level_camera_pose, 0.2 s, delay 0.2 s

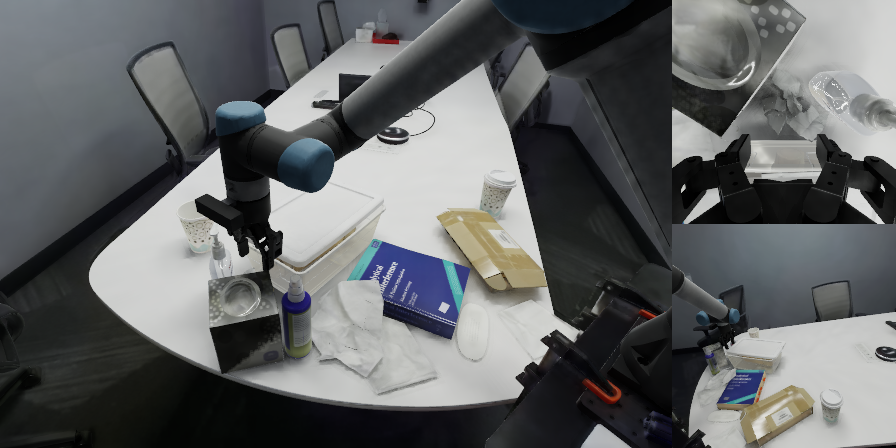R -146 493 561, -1 100 1, -80 -2 60, 60. Camera 619, 2 59 81, 100 -3 0
R464623390499600501420498560060

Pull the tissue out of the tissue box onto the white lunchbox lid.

R464633390498600502420497560060
